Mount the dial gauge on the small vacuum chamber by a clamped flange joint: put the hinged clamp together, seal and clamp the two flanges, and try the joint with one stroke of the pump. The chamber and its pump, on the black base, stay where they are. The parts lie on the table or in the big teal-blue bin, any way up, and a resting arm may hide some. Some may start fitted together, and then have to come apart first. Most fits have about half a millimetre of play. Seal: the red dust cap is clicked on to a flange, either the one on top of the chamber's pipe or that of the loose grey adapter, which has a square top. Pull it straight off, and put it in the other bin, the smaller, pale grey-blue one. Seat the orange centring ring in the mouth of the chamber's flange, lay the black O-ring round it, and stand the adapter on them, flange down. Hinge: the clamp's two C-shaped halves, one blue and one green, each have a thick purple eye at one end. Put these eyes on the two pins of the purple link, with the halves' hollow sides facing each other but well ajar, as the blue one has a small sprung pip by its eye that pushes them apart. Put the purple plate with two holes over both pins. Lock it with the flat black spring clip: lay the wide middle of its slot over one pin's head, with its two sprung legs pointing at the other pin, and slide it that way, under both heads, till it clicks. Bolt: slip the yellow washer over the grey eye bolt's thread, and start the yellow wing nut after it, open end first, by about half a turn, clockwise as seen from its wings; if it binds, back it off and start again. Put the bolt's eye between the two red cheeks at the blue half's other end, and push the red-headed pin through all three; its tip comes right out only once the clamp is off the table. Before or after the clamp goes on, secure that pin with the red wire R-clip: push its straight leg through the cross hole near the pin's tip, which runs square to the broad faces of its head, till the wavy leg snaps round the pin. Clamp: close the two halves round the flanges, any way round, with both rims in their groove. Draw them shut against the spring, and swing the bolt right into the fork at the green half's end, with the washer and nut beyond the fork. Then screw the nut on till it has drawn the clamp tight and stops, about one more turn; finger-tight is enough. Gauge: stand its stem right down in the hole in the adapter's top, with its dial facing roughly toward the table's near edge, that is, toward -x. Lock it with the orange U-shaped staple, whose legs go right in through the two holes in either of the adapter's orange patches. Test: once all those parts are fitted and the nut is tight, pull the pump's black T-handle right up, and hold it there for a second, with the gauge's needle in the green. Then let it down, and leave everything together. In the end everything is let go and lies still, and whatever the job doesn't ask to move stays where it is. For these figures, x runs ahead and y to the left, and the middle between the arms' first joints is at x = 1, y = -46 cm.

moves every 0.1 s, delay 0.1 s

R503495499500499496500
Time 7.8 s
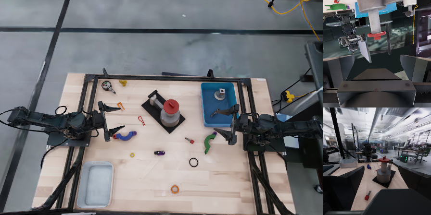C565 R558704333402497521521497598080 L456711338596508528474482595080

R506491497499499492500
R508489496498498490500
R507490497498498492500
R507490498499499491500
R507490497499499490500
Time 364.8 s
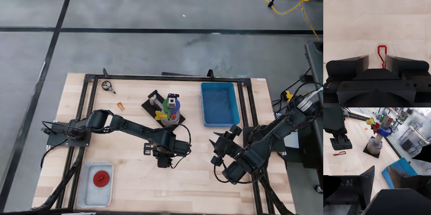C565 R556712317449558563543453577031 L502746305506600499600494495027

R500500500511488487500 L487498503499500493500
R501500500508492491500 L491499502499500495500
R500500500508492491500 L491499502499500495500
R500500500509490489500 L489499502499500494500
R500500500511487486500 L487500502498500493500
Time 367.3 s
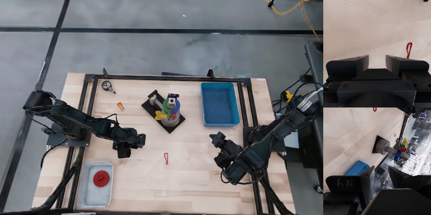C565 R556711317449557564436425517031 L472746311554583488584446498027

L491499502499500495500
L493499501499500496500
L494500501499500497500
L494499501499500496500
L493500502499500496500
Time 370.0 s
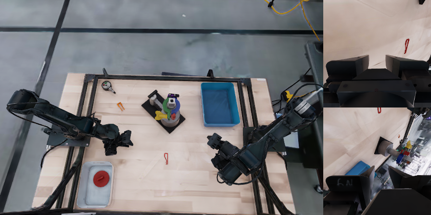C565 R553714315458566562427434520031 L462745313568572485573432501027

R474522485490497478500
R470526483487495476500
R465527483485493477500
R461529483482491479500
R457530485480490481500
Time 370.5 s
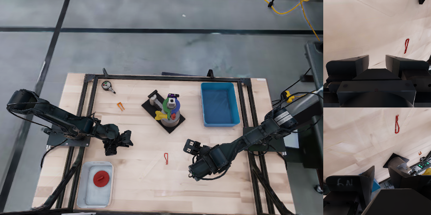C565 R539726307482588544408469524031 L462745313568572485573432501027

R456530488478489484500
R455529493478488488500
R457527497478488492500
R460524500479489496500
R465520502482491498500
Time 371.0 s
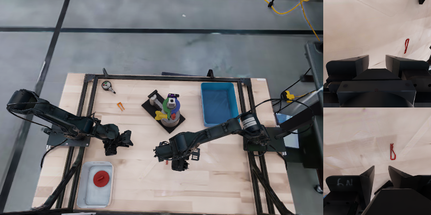C565 R516743304499600501401499510031 L462745313568572485573432501027

R471517503485492500500
R479512503489494501500
R488508502493496500500
R495503501
hold
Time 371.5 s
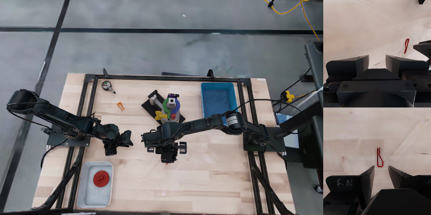C565 R507748305499599484400500502031 L462745313568572485573432501027

hold
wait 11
R500503500
R500506500
R500508500
R500507499
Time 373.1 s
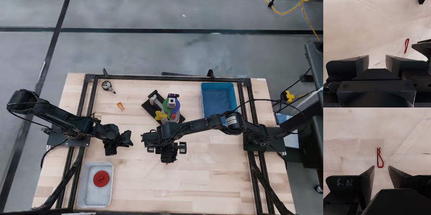C565 R507750305499599484400500502031 L462745313568572485573432501027

R500506499500499500500
R501506499
R500505500
R500505499
R500504499
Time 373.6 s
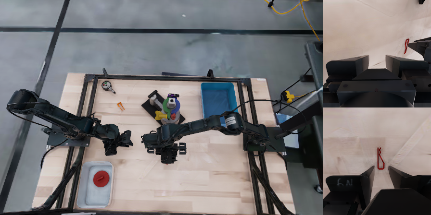C565 R507753304500599484400500501031 L462745313568572485573432501027

R501504499500499500500
R501505500
R500505499
R500506500
R500505500
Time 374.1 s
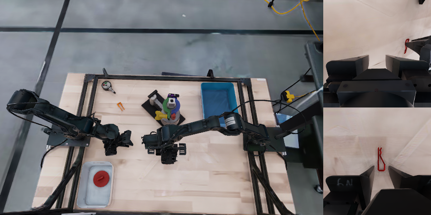C565 R507755304500599484400500500031 L462745313568572485573432501027

R500504499
R500504500
R500503500
hold
hold
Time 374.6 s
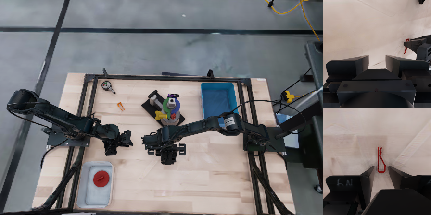C565 R507756304499599484400500500031 L462745313568572485573432501027

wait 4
R501500500500500500469
R501500500500500500469
R500501500500500500482
R500500500500500500483
R500500500500500500483
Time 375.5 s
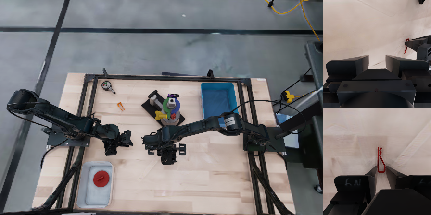C565 R507756304499599484400499500018 L462745313568572485573432501027

hold
R500494501
R501488500
R501484500
R499483500
R499485500
R499485500
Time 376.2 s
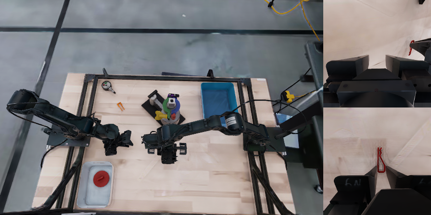C565 R507751304500599484400500500018 L462745313568572485573432501027

R500484500500500501490
R500483500
R500483500500500502490
R500484501
R499483501499500502490
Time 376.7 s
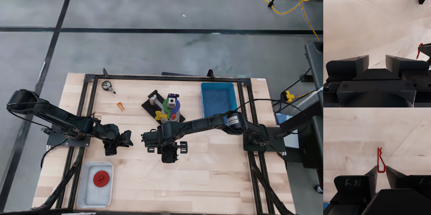C565 R507744304498599484400498500018 L462745313568572485573432501027

R500484501
R500489500
R499489500500500502490
R499485499500500503490
R500483501500500503490
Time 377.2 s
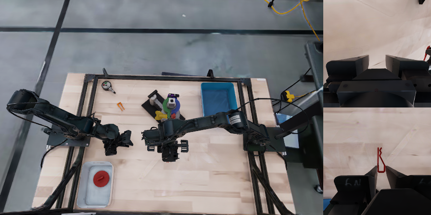C565 R507737304496598483400496500018 L462745313568572485573432501027

R500483500
R500483500500500503490
R500483501499500503490
R500483501
R499489500500500502490
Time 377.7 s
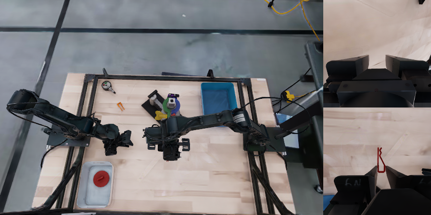C565 R507731304492598482400492500018 L462745313568572485573432501027

R499489500
R500487501500500502490
R499482501499500503490
R501483500499500502490
R499483500499500503490
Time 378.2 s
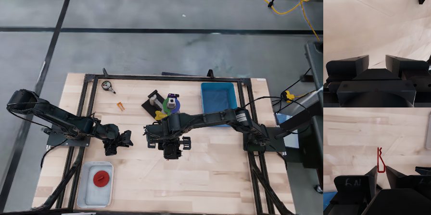C565 R506725304490598482401490500018 L462745313568572485573432501027

R500483501500500503490
R501484500500500503490
R501489499
R500495500496519497490
R500498501493539492490
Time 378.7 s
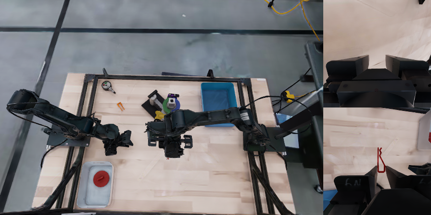C565 R506718304486597481401487506018 L462745313568572485573432501027

R500498501491549490490
R500498500492548490490
R500499500492548490490
R500498500492548490490
R500499500491548490490
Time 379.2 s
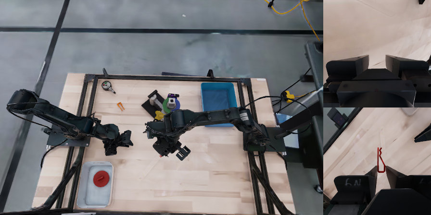C565 R507718303487597481441508580018 L462745313568572485573432501027

R499498501491548490490
R500499501492548490490
R500498500492547491490
R500498500495528494490
R500498500498509498490
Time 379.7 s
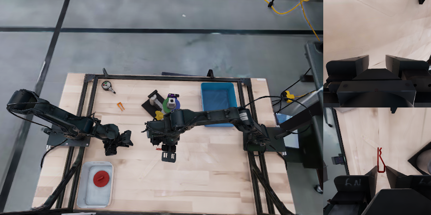C565 R507718303487597480511521597018 L462745313568572485573432501027

R500498501
hold
R500498501
R500498500
R500498500
R500498501
R499498500
R500498500
hold
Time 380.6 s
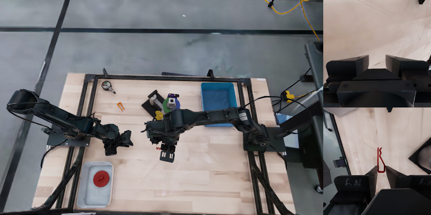C565 R507718303487597480514522597018 L462745313568572485573432501027

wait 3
R503499507501505500490
R512499522505515498490
R524501540509527496490
R534501553513536496490
R540503554513538497490
